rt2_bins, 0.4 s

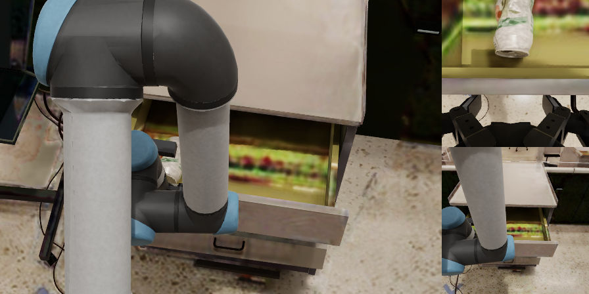R 440 170 628, 26 -1 -97, -5 -100 0, 82. Camera -247 -56 1764, 59 7 -80, 12 -99 0

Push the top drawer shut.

0 188 125 128 127 88 128 8
